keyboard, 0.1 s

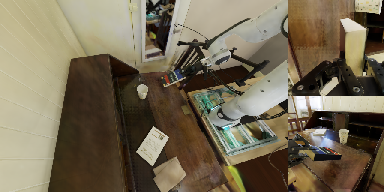R 327 637 617, -86 50 -11, -49 -87 -5, 30. Camera 746, 1 85 52, 100 -1 0

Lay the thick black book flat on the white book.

> f1 x17
